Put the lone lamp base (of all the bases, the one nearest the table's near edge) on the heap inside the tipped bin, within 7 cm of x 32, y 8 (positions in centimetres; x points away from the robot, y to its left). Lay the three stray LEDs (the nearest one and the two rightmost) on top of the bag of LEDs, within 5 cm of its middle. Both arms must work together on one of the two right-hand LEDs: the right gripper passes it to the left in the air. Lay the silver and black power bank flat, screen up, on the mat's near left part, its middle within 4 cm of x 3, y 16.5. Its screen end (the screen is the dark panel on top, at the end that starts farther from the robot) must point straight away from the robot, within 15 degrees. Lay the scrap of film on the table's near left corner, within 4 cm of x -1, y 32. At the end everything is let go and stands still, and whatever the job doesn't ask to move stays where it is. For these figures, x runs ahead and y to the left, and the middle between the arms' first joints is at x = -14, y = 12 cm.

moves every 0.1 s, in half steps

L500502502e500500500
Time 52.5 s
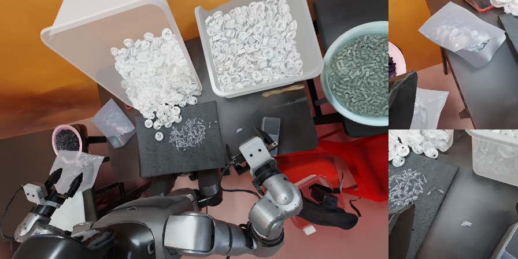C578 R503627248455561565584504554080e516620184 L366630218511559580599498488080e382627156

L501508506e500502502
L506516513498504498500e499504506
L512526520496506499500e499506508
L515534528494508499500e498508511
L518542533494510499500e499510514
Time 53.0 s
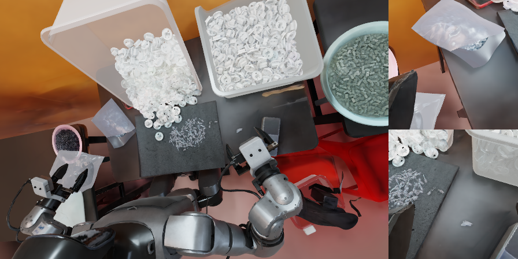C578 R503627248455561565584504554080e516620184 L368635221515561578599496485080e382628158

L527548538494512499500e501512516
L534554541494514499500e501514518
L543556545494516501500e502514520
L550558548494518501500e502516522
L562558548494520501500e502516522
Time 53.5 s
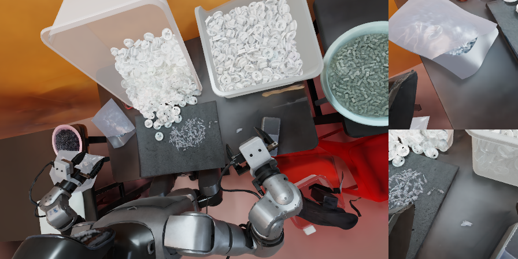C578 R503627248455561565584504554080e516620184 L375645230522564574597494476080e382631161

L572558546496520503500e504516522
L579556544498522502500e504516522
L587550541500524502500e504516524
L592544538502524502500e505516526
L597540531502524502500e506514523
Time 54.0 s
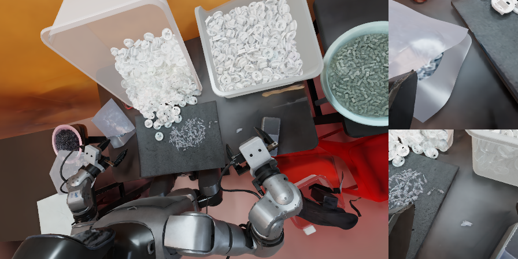C578 R503627248455561565584504554080e516620184 L392658239533566567592495460080e383635167

L600534524504524501500e506514523
L599528518506524501500e508512521
L594522515506522501500e508512519
L591516510508522501500e508510519
L584510505508520501500e507510517
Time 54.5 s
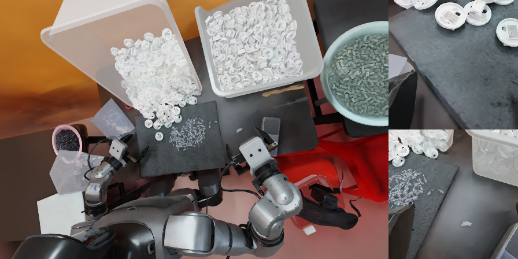C578 R503627248455561565584504554080e516620184 L411665242542565563585497447080e384637171

L571506501508516501500e506508513
L563500501508514499500e505506513
L549498499506512499500e504504509
L535494500506508497500e503504508
L523492502504506497500e503502504
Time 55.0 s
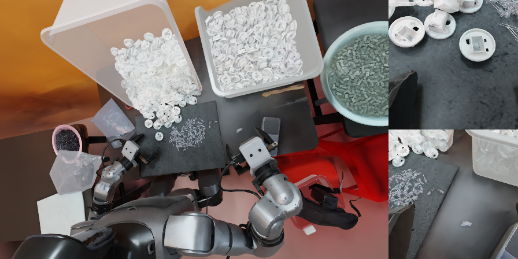C578 R503627248455561565584504554080e516620184 L420667242546564561580498441080e385638172

L513492504
L511492502
L509492502
L509490502
L509490502
L507490503
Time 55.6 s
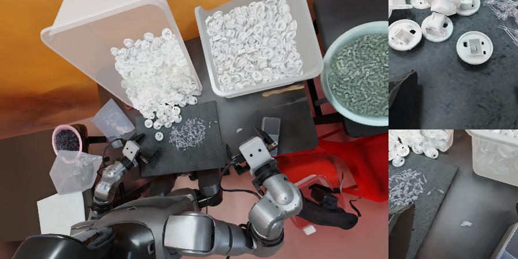C578 R503627248455561565584504554080e516620184 L421667242547563561580498440080e385638173

L505492503
L502496502
hold
hold
L507500505502500500462
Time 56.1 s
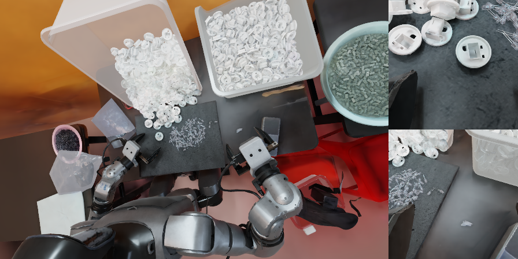C578 R503627248455561565584504554080e516620184 L422666242548563562580499439074e385638173

L514504508502500500462
L518506511500500500475
L516512511498498502494
L514516512
L512520510
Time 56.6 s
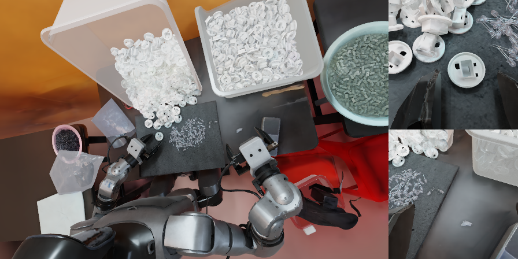C578 R503627248455561565584504554080e516620184 L426667245548562562580499439043e388640176

L510522512
L510520512
L506514509500500500478
L501510504500500500478
L498506502500500500487
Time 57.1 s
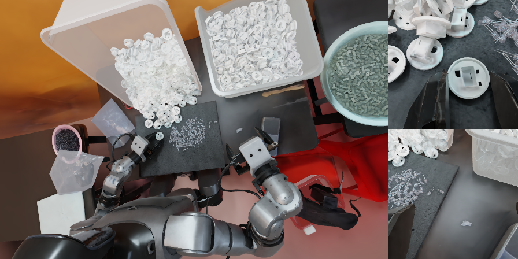C578 R503627248455561565584504554080e516620184 L428669247548562562580499439032e389641178

L498504500498500502490
L498504498498500502490
L498506498498500502490
L497470529500492500490
L499434559502486500490
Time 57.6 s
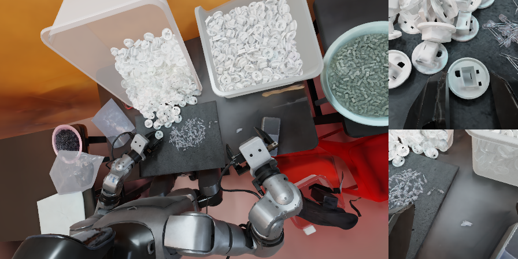C578 R503627248455561565584504554080e516620184 L428666251546562564581501441032e390641182

L500414586504480497490
L498422590503478495490
L493436597501474496490
L490446599500472498490
L493444605502472498490
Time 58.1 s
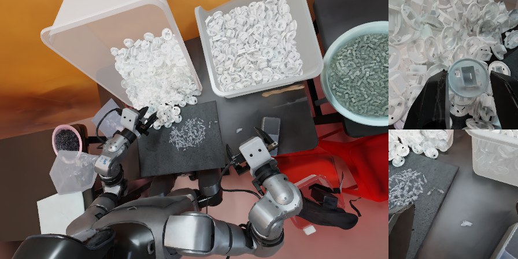C578 R503627248455561565584504554080e516620184 L429648273537556574589501455032e400639206

L491442607502472498490
L492442609502472498490
L492442609504472497490
L492440609506472497490
L494436611506472497490
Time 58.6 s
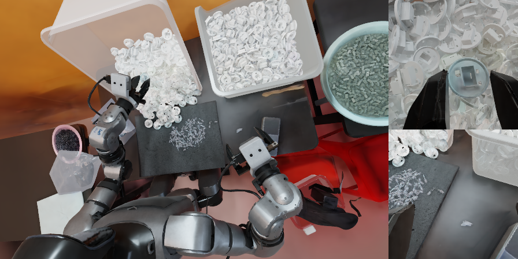C578 R503627248455561565584504554080e516620184 L428634297522552582597500474032e409628222

L495460572504482497490
L498484535502492500490
L498496509
L503488506
L505486503
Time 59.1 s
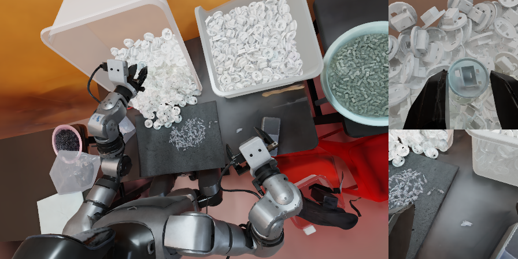C578 R503627248455561565584504554080e516620184 L427632303518552583598499480032e412622227

L505486503
L507486503
L507488503
L504492501
hold
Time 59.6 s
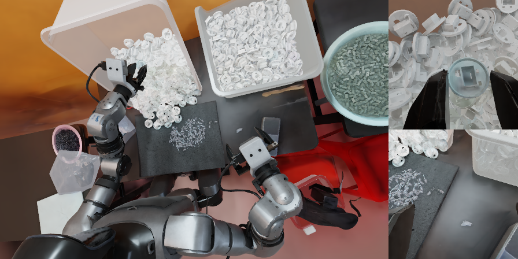C578 R503627248455561565584504554080e516620184 L427631303517551584598500480032e412621227

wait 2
L503510504498500500490
L503518508496500501490
L506526511494500501490
L504530511494500501490
L504530511494500501490
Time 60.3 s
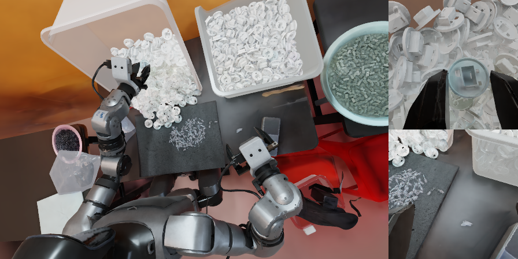C578 R503627248455561565584504554080e516620184 L429635305517554582598500479032e413620227

L504530509494500499490
L504528509494500499490
L504528509494500499490
L504528509
L501526506496500501490
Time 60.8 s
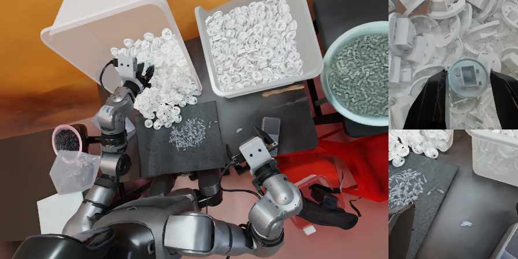C578 R503627248455561565584504554080e516620184 L429641307517557580598499479032e413619228

L501522504
L500520502
L500512502
L500510500
L500510498498500498514
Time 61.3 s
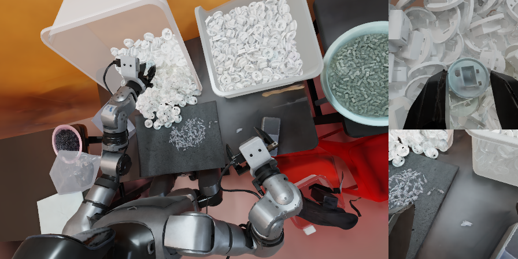C578 R503627248455561565584504554080e516620184 L430643308517557580598500479033e413619228

L500508498498500498512
L500506498498500500508
L500506498
L500504498
L500504498
L493484471
L487462443
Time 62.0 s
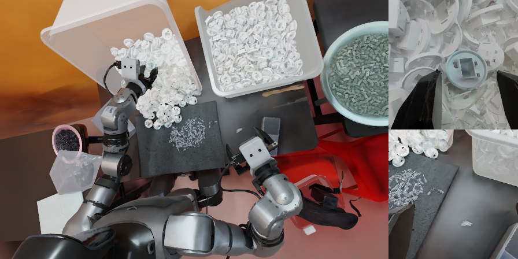C578 R503627248455561565584504554080e516620184 L429643305518559579598498479042e413621227

L486436425
L490428423
L494454446
L497480474
L501498492
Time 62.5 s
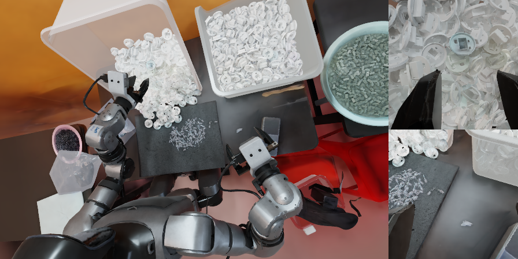C578 R503627248455561565584504554080e516620184 L427633294517557580598500480042e412625224

hold
hold
hold
hold
hold
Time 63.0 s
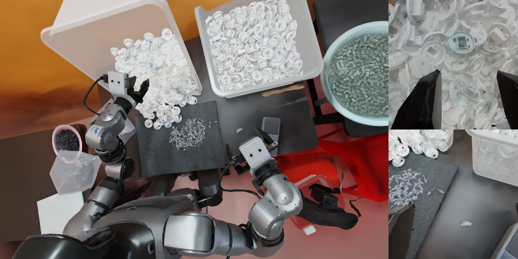C578 R503627248455561565584504554080e516620184 L427633294517558580598500480042e412625224

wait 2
L508500501500504500500e498498500
L531500502502516502500e498498500
L567502502507530505500e498498500
L601510496509546506500e500498500
L631520484508560509500e500498500
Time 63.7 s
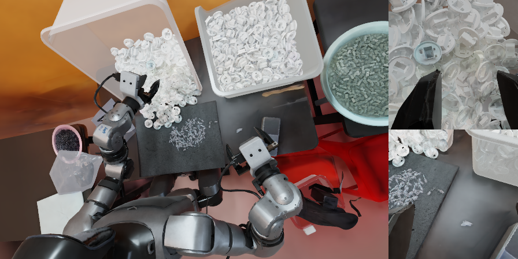C578 R503627248455561565584504554080e516620184 L439634293531555577592504461042e412625224

L648538465504570509500e500498502
L648558444500576510500e500498500
L643568427498578509500e500500500
L626582412494576509500e500500500
L602592402488572510500e500500500
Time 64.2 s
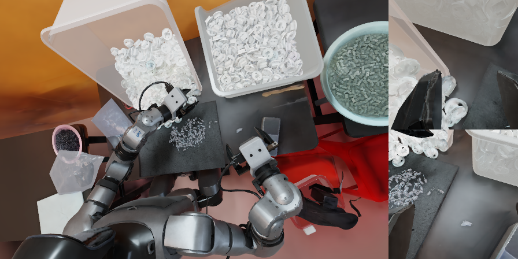C578 R503627248455561565584504554080e516620184 L469649278563561548556508418042e412626224

L575592401485564509500e500500500
L550584407483556509500e500500500
L530572421485544507500e500500500
L516552442489534504500e500500500
L508530464492520501500e500500500
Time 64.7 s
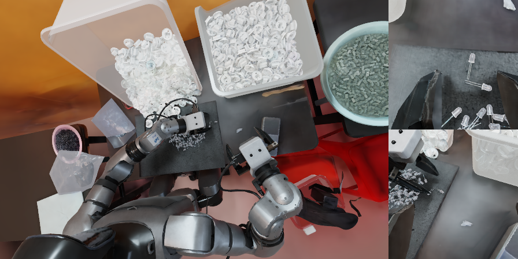C578 R503627248455561565584504554080e516620184 L478666261570569518523501403042e411626224

L504510487496508499500e500498502
hold
L499492508
L500490510
L500490510
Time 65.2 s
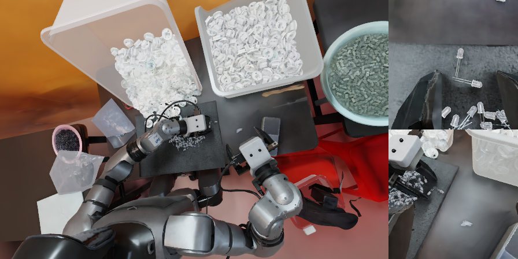C578 R503627248455561565584504554080e516620184 L478668258570570513519500402042e411626224

L501492508
L501494506
L501496504
hold
hold
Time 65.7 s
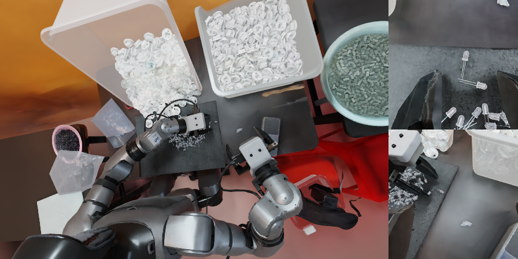C578 R503627248455561565584504554080e516620184 L478667259571569514520499402042e411626224

hold
hold
L502502500500500500469
L502502500500500500469
L502504500500500500481
L500506500
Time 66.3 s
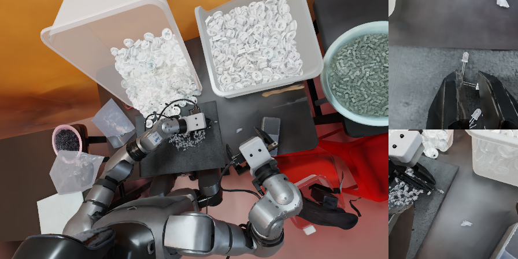C578 R503627248455561565584504554080e516620184 L478667259571569514520499402012e412626224

L504506501
L506506501
L506506501
L505506503
L507506503
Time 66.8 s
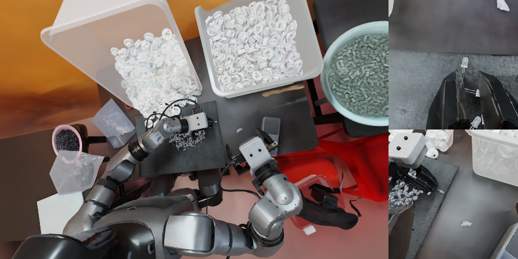C578 R503627248455561565584504554080e516620184 L480668259572568513520498402012e413626224

L507504503
L504504501
L504506501
L504508501
L505508503
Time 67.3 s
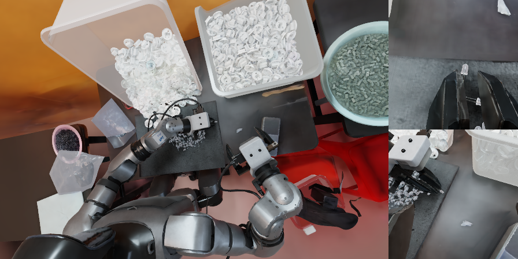C578 R503627248455561565584504554080e516620184 L481668260572568513520498402012e415625224

L505508503
L505508503
L504508501
L502508502
L502510500
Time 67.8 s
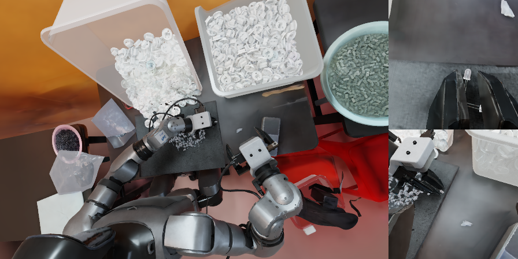C578 R503627248455561565584504554080e516620184 L482669260572568514521498402012e417625224

L502510500
L502512500
L500514498
L500514498
L500516498
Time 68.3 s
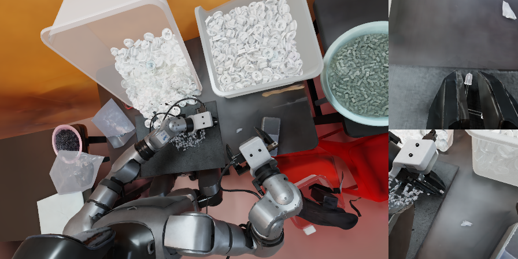C578 R503627248455561565584504554080e516620184 L484670261573567514520499402012e418625223

L497516496
L500500500500500500500
L500500500
hold
hold
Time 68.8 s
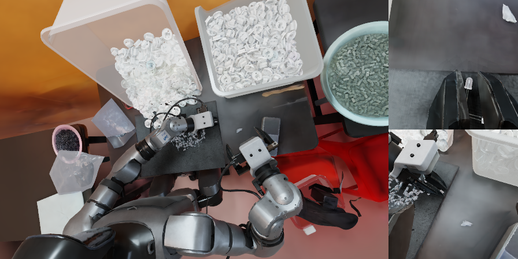C578 R503627248455561565584504554080e516620184 L484670261573567514520499402012e419625223

L500502500502500502488
L500502500502502502488
hold
hold
hold
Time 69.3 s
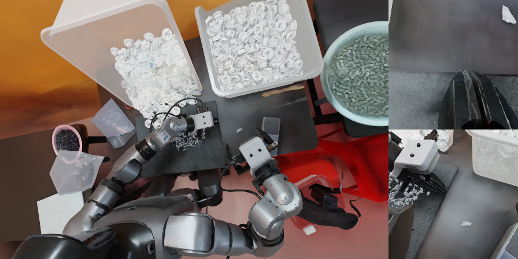C578 R503627248455561565584504554080e516620184 L484670261573566514520499402002e419624223

hold
L477466494
L455428490
L426408483
L423404469497502494499
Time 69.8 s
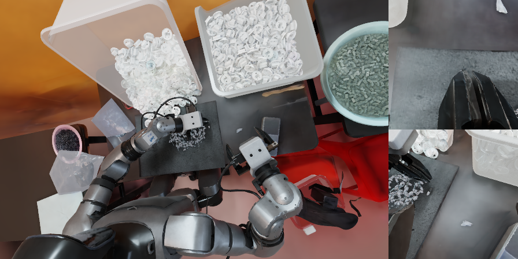C578 R503627248455561565584504554080e516620184 L476662260571569515520500402002e409624225

L415404467499502492499
L405414469
L409410468499502494499
L407412470499502494499
L440440483
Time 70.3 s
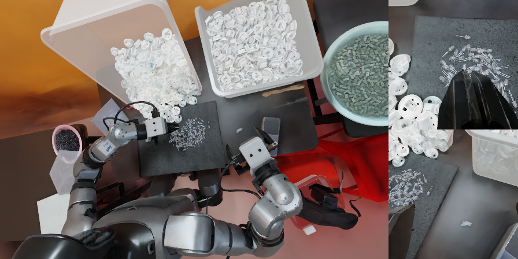C578 R503627248455561565584504554080e516620184 L454645255572568514520499402003e388620223

L480462491501502494499
L502482500
L499488504
L497488507
L497488507
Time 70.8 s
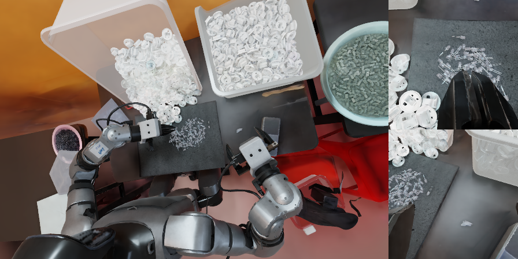C578 R503627248455561565584504554080e516620184 L452641253573567513519498402003e386618222

L497492505
L497496505
hold
hold
hold
L492506503500498502499e495498497
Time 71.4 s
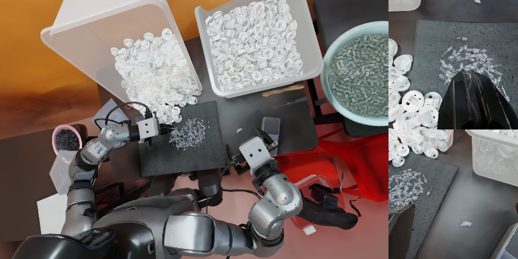C578 R503627248455561565584504554080e516620184 L452640254573566514520499402003e385618222

L470522514495490505499e482492491
L434546528488478510499e465484484
L397566539481466516499e451476475
L360574548479454516499e442466464
L334572547481444516499e441460456
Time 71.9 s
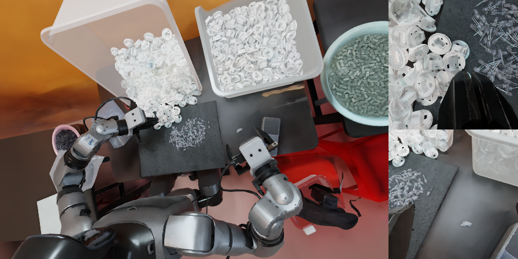C578 R503627248455561565584504554080e516620184 L430651261562575523542492410002e376613216

L301564545484432515499e439456446
L283548534490426514499e447454443
L276530523496424513499e457454441
L292514510500430512499e468458447
L333504498504444509499e478468459
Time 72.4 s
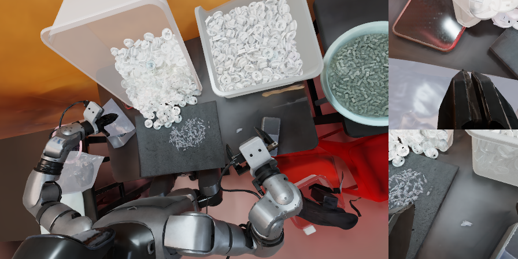C578 R503627248455561565584504554080e516620184 L385659267535582545583496444002e366603205

L381498494504462509499e486480470
L438500495503480506499e493490485
L475502498500492502499
L487506496
L486502499
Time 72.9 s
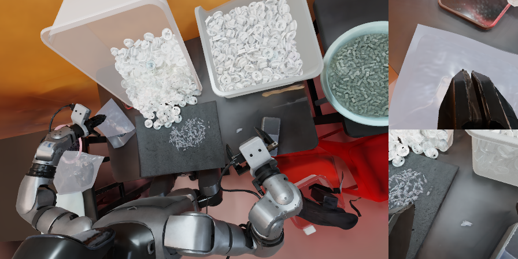C578 R503627248455561565584504554080e516620184 L375658266527582550588499453002e364601202

L490502500
L489502498
L492500499
L494500499
L496500499
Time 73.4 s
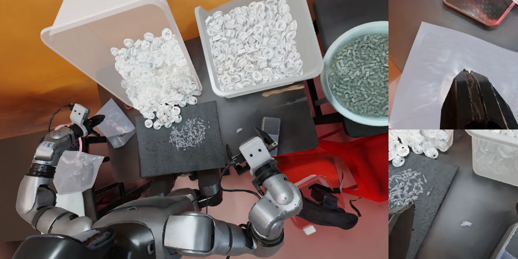C578 R503627248455561565584504554080e516620184 L374658266527582550589499454000e364601202

hold
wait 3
L500500500500500500522
L500500500500500500522
L500500500500500500516
hold
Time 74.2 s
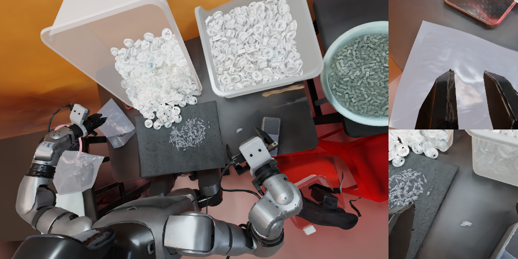C578 R503627248455561565584504554080e516620184 L374658266526583550589500454022e364601202

hold
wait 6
L517502505502504500500e501502506
L566506516503514495500e508506521
L637508528508532490500e518508543
L712508524509548484500e532508565
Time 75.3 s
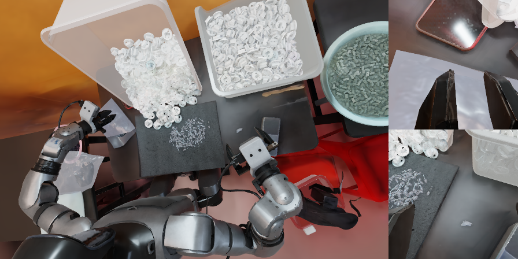C578 R503627248455561565584504554080e516620184 L389659270535580550583499444022e367601207

L753506496507558482500e545504579
L772506454503564485500e561496586
L756510408499566492500e573484586
L716520369492564503500e584474580
L651534348489554516500e588466567
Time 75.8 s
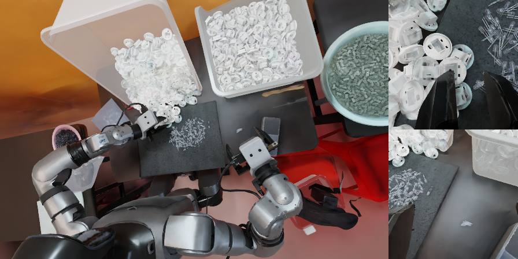C578 R503627248455561565584504554080e516620184 L443658257559576528546497411022e381599225

L594544346488546525500e587464553
L538546365491534530500e578466536
L502540400495522529500e563472523
L487532431494514521500e541484513
L487520464496506511500e519494505
